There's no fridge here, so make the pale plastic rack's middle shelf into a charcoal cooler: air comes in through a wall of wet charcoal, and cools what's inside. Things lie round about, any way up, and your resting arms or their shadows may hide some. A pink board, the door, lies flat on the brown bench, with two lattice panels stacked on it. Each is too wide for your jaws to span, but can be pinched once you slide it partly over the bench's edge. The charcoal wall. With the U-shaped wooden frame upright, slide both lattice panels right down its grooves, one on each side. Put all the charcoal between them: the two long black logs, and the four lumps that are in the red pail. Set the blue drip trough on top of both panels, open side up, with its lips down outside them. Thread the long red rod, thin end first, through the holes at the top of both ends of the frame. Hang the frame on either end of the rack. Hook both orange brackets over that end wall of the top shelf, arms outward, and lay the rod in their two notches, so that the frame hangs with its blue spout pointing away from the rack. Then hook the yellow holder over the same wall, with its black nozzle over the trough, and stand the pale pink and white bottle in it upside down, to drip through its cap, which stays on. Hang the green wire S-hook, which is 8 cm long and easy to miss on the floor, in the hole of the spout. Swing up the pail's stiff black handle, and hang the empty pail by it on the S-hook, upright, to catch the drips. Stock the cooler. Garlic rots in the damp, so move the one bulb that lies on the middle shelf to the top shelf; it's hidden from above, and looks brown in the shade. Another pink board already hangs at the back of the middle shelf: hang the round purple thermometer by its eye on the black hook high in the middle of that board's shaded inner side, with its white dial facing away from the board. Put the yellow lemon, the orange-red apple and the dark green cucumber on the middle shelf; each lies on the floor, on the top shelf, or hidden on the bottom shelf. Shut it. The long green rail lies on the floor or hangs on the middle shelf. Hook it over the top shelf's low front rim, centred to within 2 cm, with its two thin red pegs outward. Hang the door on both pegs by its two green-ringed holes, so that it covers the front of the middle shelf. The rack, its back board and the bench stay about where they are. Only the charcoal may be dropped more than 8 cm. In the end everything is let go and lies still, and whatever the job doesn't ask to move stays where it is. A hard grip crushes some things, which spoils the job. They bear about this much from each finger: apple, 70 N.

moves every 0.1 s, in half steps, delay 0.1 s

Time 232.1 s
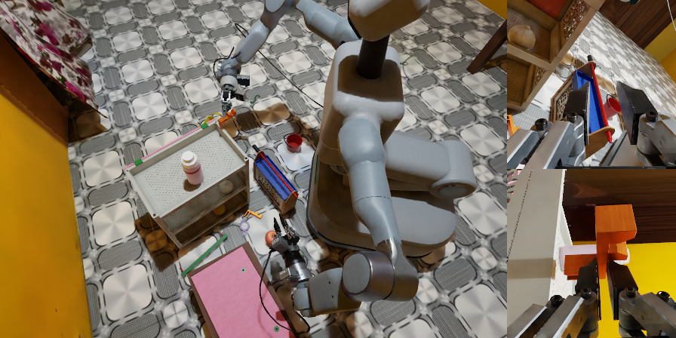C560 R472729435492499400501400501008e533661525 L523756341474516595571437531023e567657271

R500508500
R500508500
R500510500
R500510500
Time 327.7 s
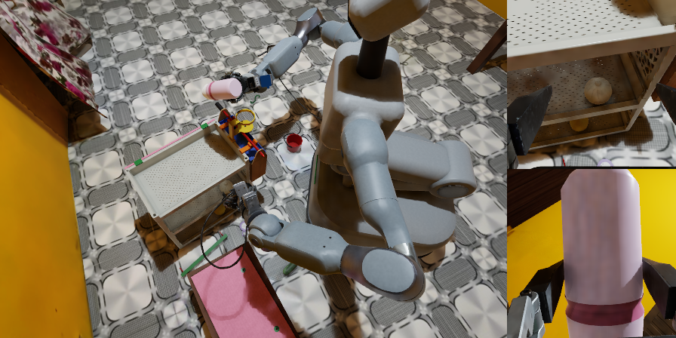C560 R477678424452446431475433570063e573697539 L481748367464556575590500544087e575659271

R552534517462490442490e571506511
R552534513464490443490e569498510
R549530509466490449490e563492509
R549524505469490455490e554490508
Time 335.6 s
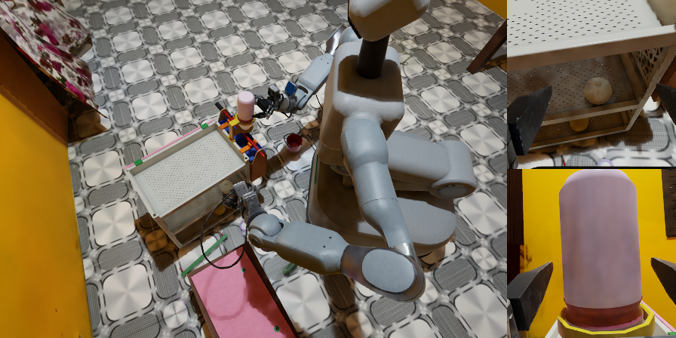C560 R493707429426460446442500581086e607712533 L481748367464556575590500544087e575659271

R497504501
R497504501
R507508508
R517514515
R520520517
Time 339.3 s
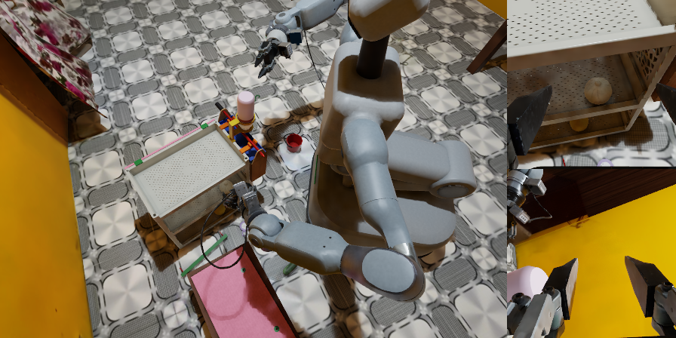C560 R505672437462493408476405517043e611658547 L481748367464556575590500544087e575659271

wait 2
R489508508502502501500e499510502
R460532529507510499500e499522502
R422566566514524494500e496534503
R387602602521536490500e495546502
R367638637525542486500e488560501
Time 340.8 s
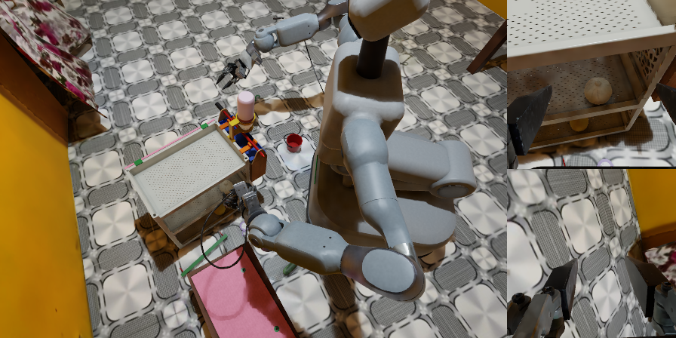C560 R461769518430566473431428503043e597692544 L481748367464556575590500544087e575659271

R543728657529542443500e438566477
R588766666533548427500e422574469
R606720644533546431500e416562466
R613670625533542436500e415552463
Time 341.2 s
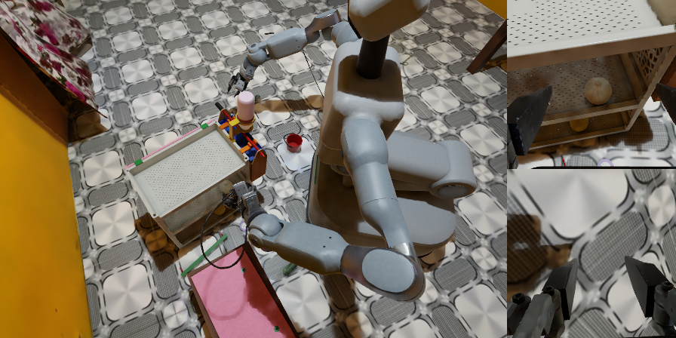C560 R476812546462592506409461515043e586702539 L481748367464556575590500544087e575659271

R614624606533538440500e417544460
R603580589531536448500e421534462
R589544572531532457500e429524464
R570518561529528465500e437516465
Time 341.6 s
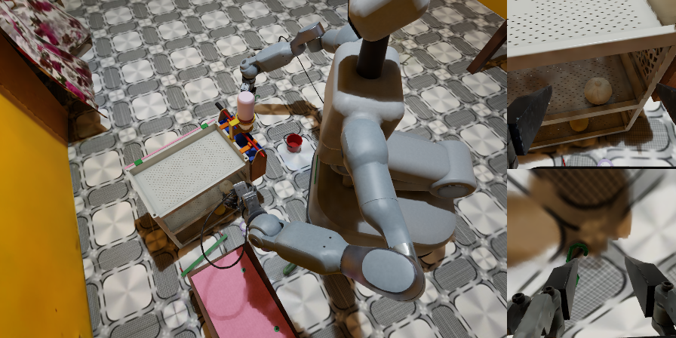C560 R500832566508594535407494537043e569710531 L481748367464556575590500544087e575659271

R550502543523522473500e447512471
R531494532518516482500e462506478
R517492520512510490500e477502488
R505496507505504496500e491500495
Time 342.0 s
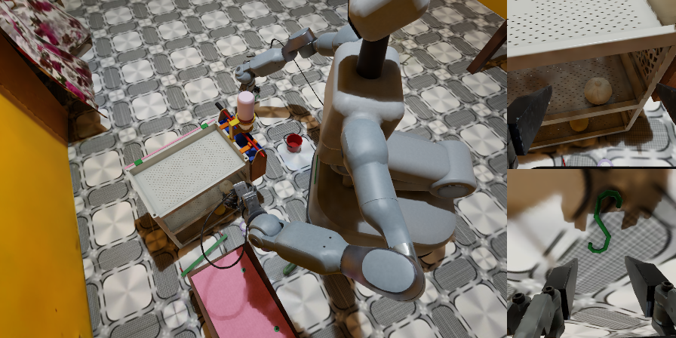C560 R507832571523588542411501546043e562712527 L481748367464556575590500544087e575659271

hold
R496498498
R495498497
R494498499
R494498499
R495500497
R495500497
R496498498
R496498500
R496498500
R496498500
R496498500
R496498500
hold
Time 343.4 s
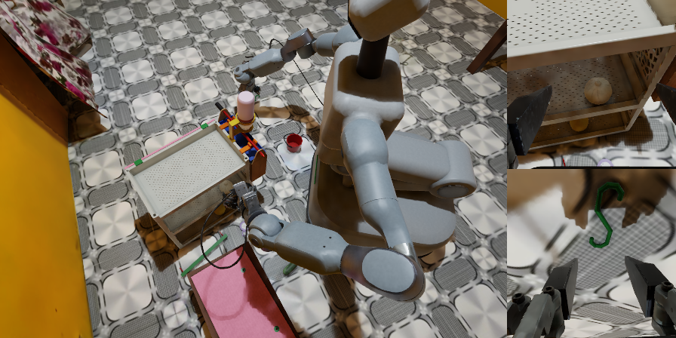C560 R507832572523587543411501546043e561712526 L481748367464556575590500544087e575659271

hold
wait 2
R503510504
R506522510
R507528513
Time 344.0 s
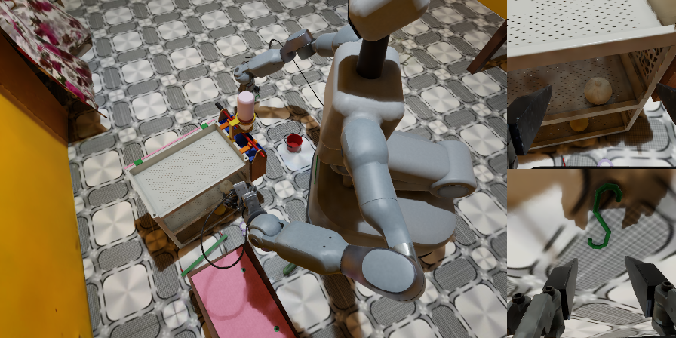C560 R506833572523587543411500546043e560713525 L481748367464556575590500544087e575659271

R512528513
R511520510
R511520510
R510526512
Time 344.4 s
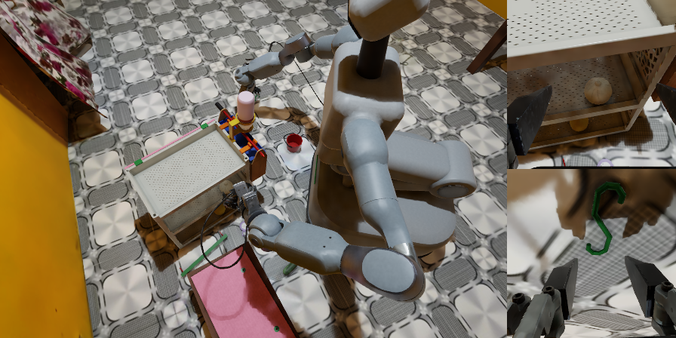C560 R508837575523587543411501546043e558716522 L481748367464556575590500544087e575659271

R510530512
R512524511
R513522514
R512524513
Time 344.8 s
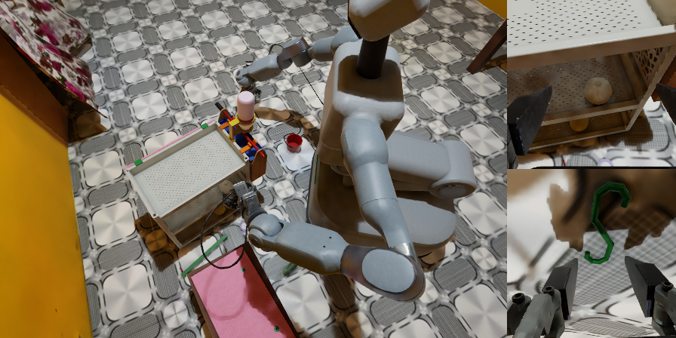C560 R509842577523587543411501546043e555718518 L481748367464556575590500544087e575659271

R510516507
R506506505
R503502504
R498502499499502502460
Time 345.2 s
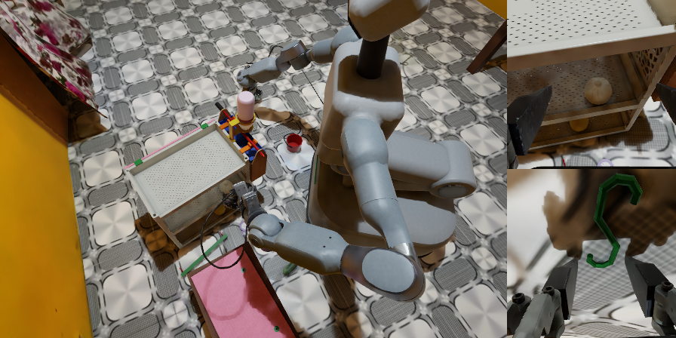C560 R510844578523587543411501546043e554719516 L481748367464556575590500544087e575659271

R496502498499502502460
R498500499499500502470
R498500499499500502475
R500500500500500500475
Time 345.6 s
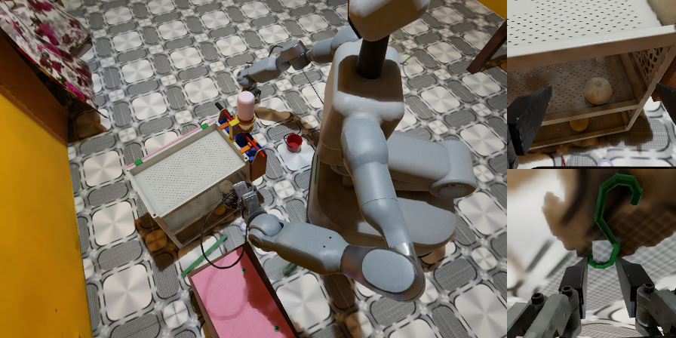C560 R509844578523588542411501547026e554719516 L481748367464556575590500544087e575659271

R502502501500500500475
R503484499
R502466501
R500444500
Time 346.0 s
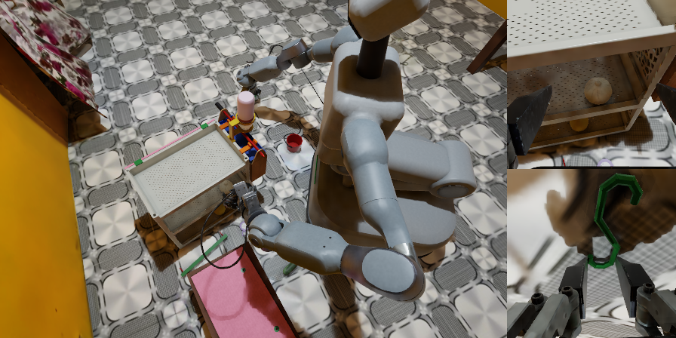C560 R510841578523587542412500547026e557717520 L481748367464556575590500544087e575659271

R496432494
R494458495
R490486493
R496500494
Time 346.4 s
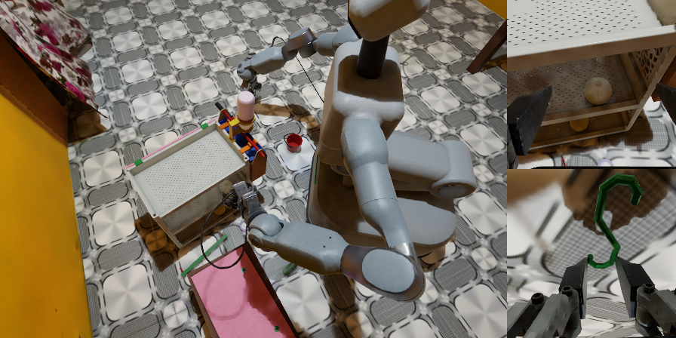C560 R510832578523588542412501547026e562712527 L481748367464556575590500544087e575659271

hold
hold
hold
R509508482491502500490e507500504
R528526431469504500490e526502511
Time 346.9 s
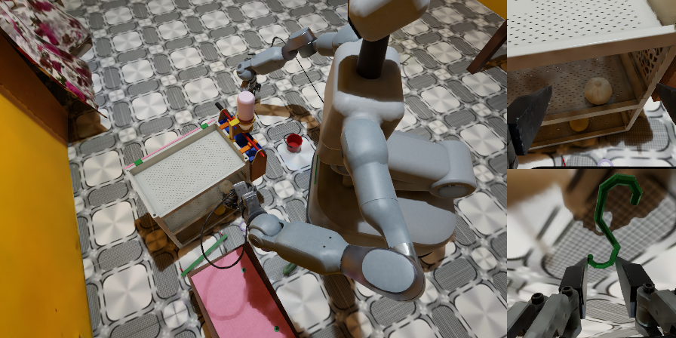C560 R510833576523589540412502547026e565712528 L481748367464556575590500544087e575659271

R545534368442504500490e549502518
R547516324422502503490e564500524
R532478310417498509490e574494527
R517438327420494515490e574488527
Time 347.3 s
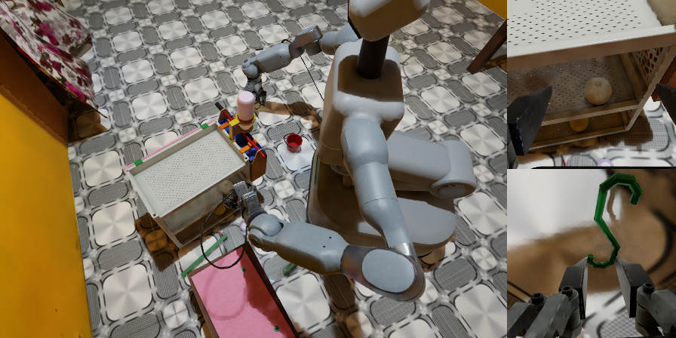C560 R518835542521597490412524541025e574711532 L481748367464556575590500544087e575659271

R505414354429490520490e567484523
R500414399447488520490e552484517
R500440444470490514490e533490510
R500474478488496505490e512496504
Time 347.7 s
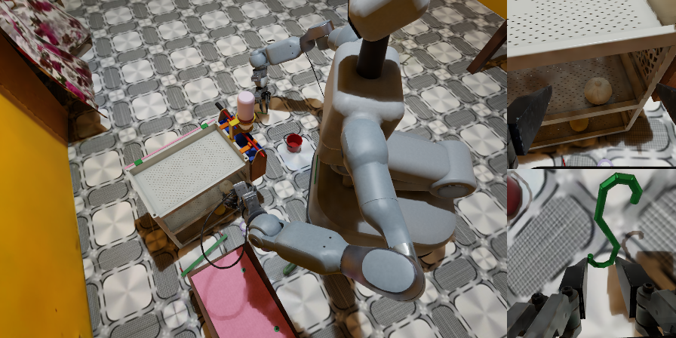C560 R519819520512588454406526524025e585709536 L481748367464556575590500544087e575659271

R499494493
hold
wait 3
R489500461493494505490e496510494
R468498360471476517490e485540472
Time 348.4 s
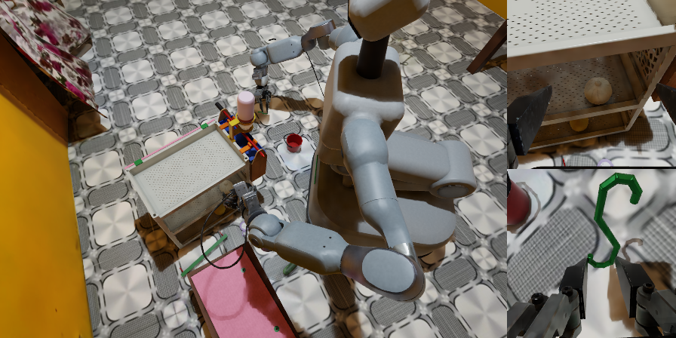C560 R517818513511585449405524519025e584713533 L481748367464556575590500544087e575659271

R449484240445454533490e475574444
R450454171431444543490e469592424
R475462299460468526490e484554452
R486448320461472527490e490550450
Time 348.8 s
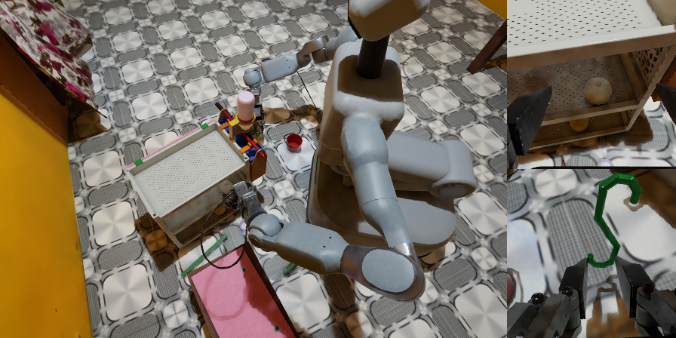C560 R510812466513566426401503486025e581723524 L481748367464556575590500544087e575659271

R487428305452470536490e489554438
R493430317456474529490e490550441
R501470433483490511490e497520476
R499494493
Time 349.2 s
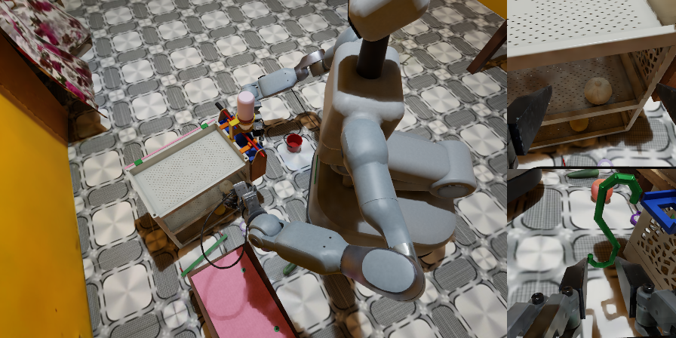C560 R508801438515549414406480472025e579731516 L481748367464556575590500544087e575659271

hold
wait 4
R494498499501502498490
R486496497
R479496496e473482513
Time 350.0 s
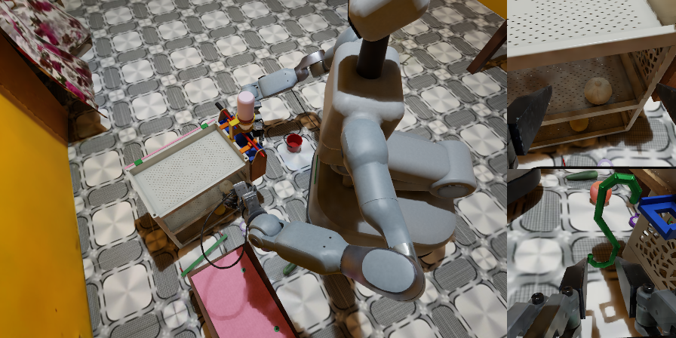C560 R508801438515549414405481473025e578730516 L481748367464556575590500544087e575659271

R476498494e467478517
R484504501
R487502500
R486500497
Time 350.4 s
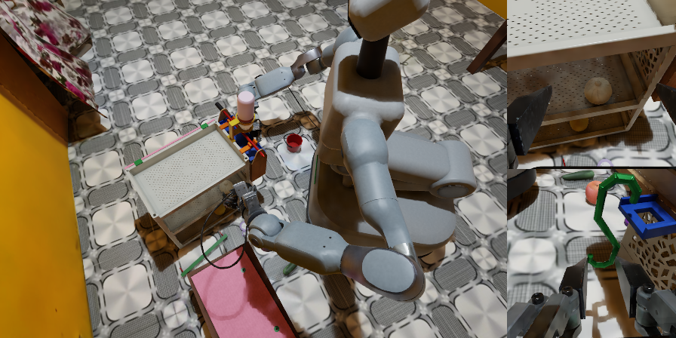C560 R504801437514549414405481473025e574728517 L481748367464556575590500544087e575659271

R487500495e477484511
R487502495e473480513
R490506502
R490504502
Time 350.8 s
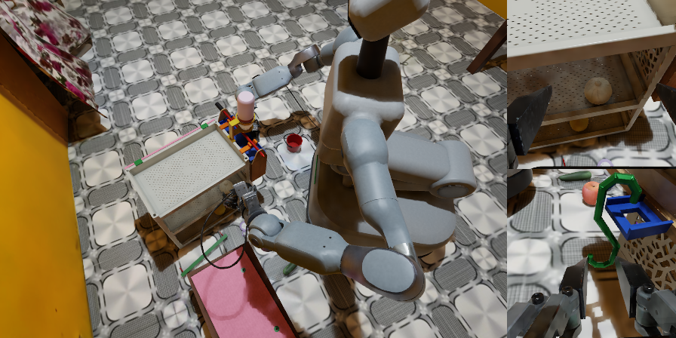C560 R502801437515549414405481473025e570726518 L481748367464556575590500544087e575659271

R494504499
R495506497e487490504
R496510498e486488506
R498512504
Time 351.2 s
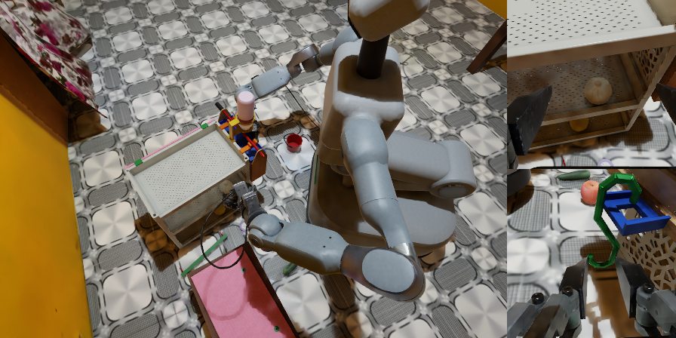C560 R502802436515549414406481473025e569725518 L481748367464556575590500544087e575659271

R498510504
R497508501
R496508500
R496510498e487494503
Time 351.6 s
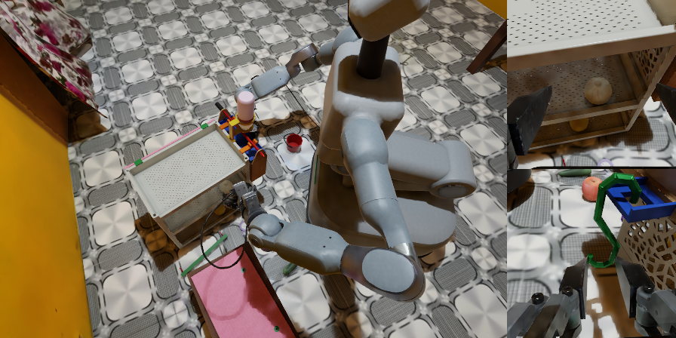C560 R502804437515549414405481473025e568725518 L481748367464556575590500544087e575659271

R496510498e487492503
R497508501
R496504503
hold
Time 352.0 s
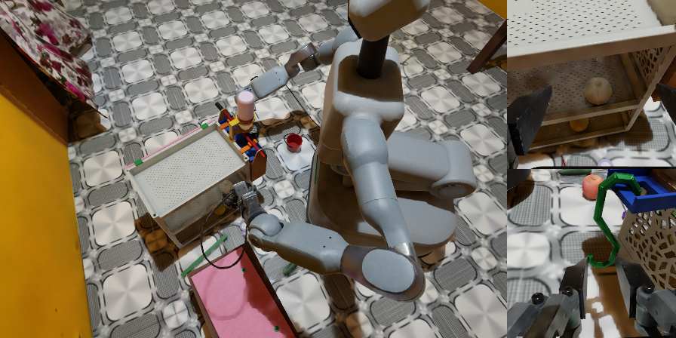C560 R502805437515549414405481473025e566724518 L481748367464556575590500544087e575659271

hold
R496500498
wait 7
R500500500501500498514
R500500500501500498512
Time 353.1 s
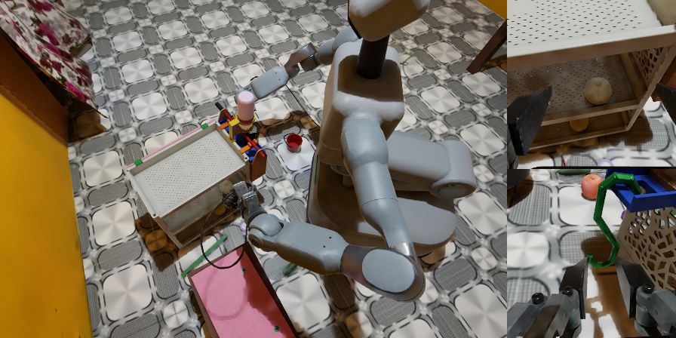C560 R501805436515549414405482473026e566724518 L481748367464556575590500544087e575659271

R500498500500500500510
hold
hold
hold
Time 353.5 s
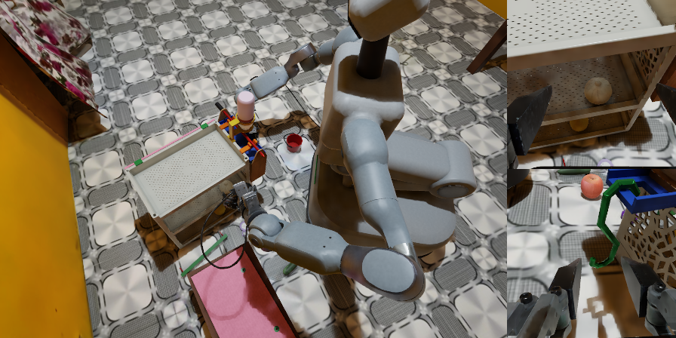C560 R501805436515549414405482473036e566724518 L481748367464556575590500544087e575659271

hold
R501496507
R500494513
R499494515
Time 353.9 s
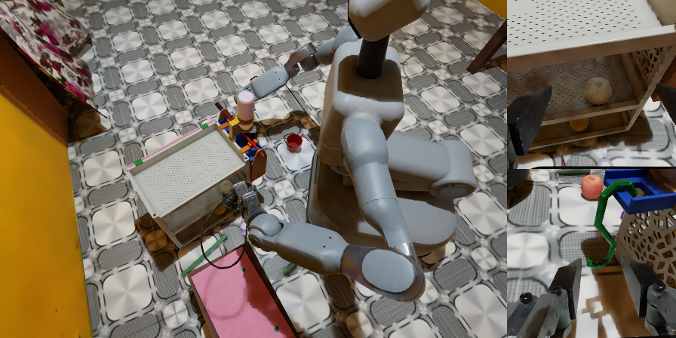C560 R502805437515549414405482473036e566724519 L481748367464556575590500544087e575659271

R495492513
R495492513
R496494512
R496496512e495486511
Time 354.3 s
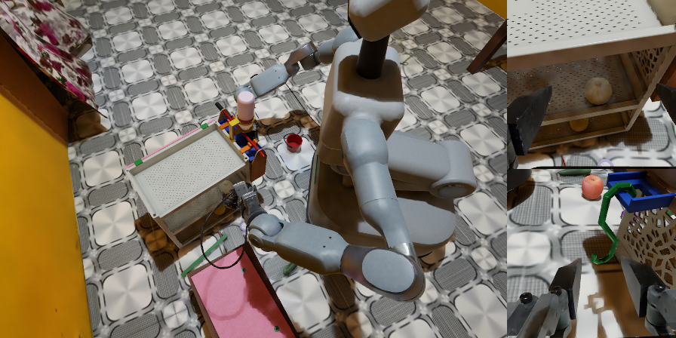C560 R501803439515549414405482473036e566723520 L481748367464556575590500544087e575659271

R496494512e492484512
R500498513
R499498511
R499496511
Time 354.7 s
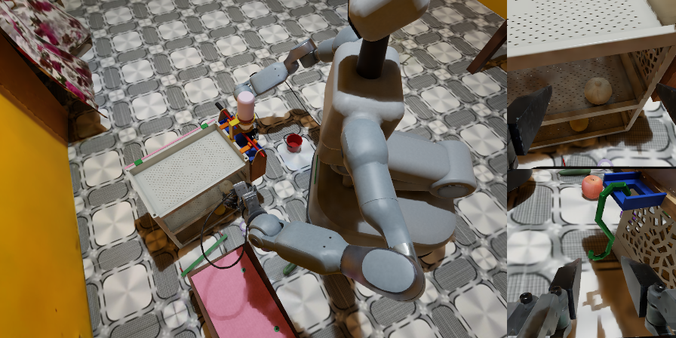C560 R501802441514549414405482474036e565721521 L481748367464556575590500544087e575659271

R499494511
R498496513
R497494510
R497494510
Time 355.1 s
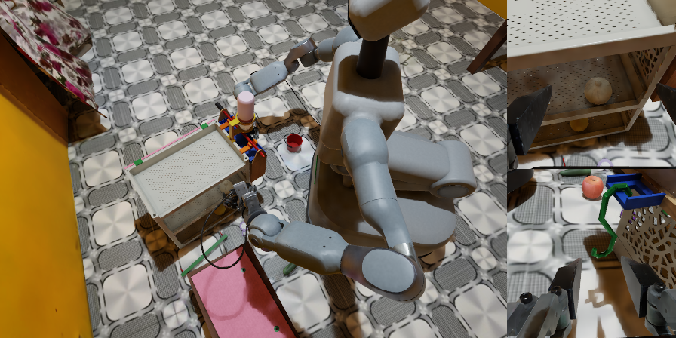C560 R501801442515549414405482473036e566720522 L481748367464556575590500544087e575659271

R496496512
R498496508e494488508
R497498505e494488508
R500502504
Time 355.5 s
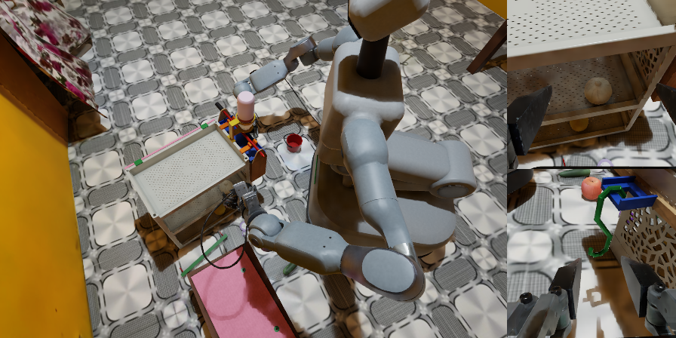C560 R500801444515549414405482473036e565719523 L481748367464556575590500544087e575659271

hold
hold
hold
hold
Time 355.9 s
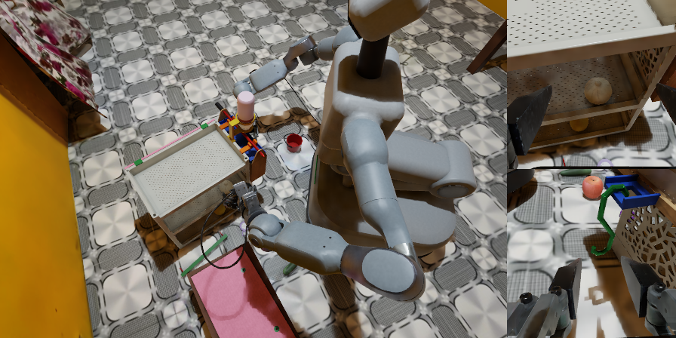C560 R500801444515549414405482473036e565719523 L481748367464556575590500544087e575659271

hold
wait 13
R504504505502502496500e499498502
R514516516507504486500e499492506
R528532532515508472500e496484512
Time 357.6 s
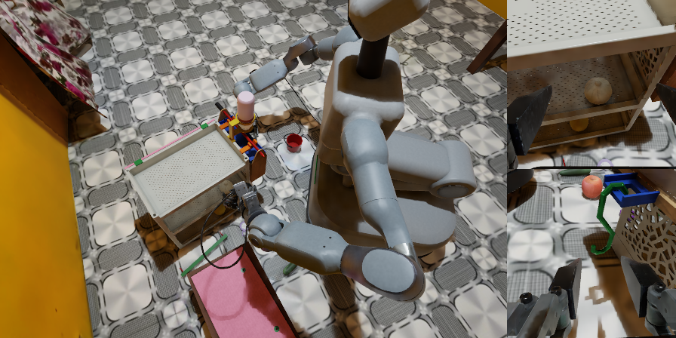C560 R502803445516551415404490476036e564717524 L481748367464556575590500544087e575659271

R543544551520514461500e495478515
R559554573527518451500e496472521
R573556589531520444500e494466524
R581550597534524439500e493464523
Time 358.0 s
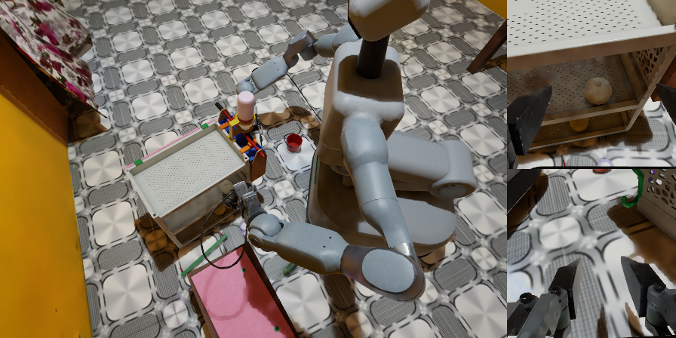C560 R511811457523557421403523489036e564712527 L481748367464556575590500544087e575659271

R588544610535528435500e494462524
R590534613535530437500e497462523
R590524613535530439500e498464521
R583512605534530443500e499466520
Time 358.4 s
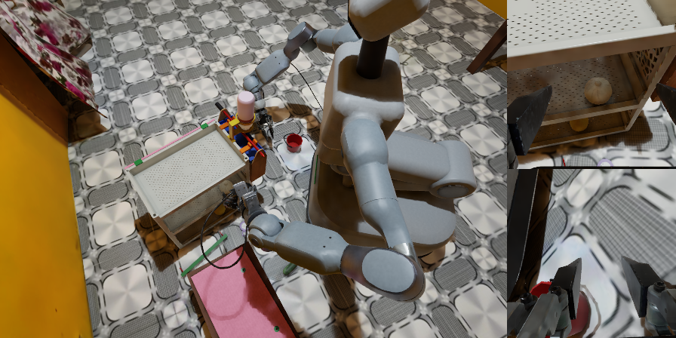C560 R531819481536563431429566524036e563704532 L481748367464556575590500544087e575659271

R572502593528528449500e499470515
R559498577524524458500e498476513
R546496559518518469500e500482509
R529496535512510481500e501488507
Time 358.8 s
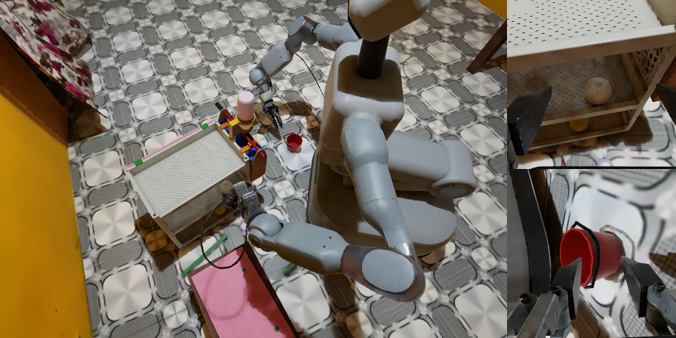C560 R541819495542563434454577544036e563700535 L481748367464556575590500544087e575659271

R511498514504504493500e501496503
hold
hold
R502498496
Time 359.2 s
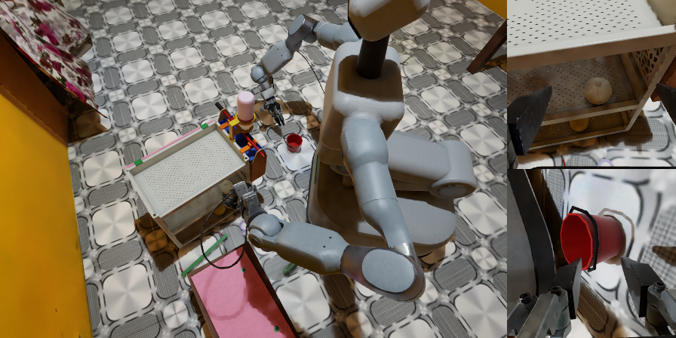C560 R542819497542563434456577546036e563699535 L481748367464556575590500544087e575659271

R502498496
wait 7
R505508489500498500482
R509516482500498500482
R510518476500496500488
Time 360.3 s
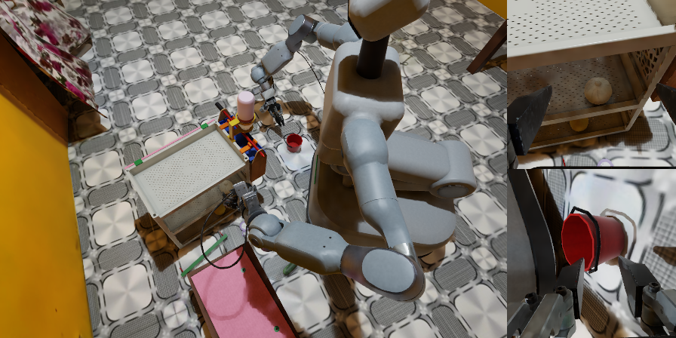C560 R543820495543562435456578545021e563700535 L481748367464556575590500544087e575659271

R509518478
R507512486
R509514487
R511518483e488500494
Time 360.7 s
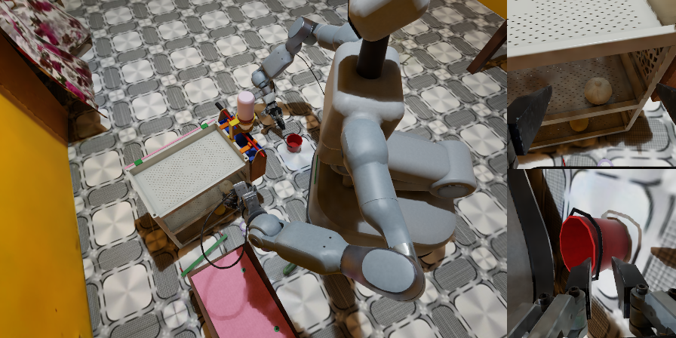C560 R544822492543562435455578545019e562701534 L481748367464556575590500544087e575659271

R514520478e486502493
R515516488
R510516485
R514520482
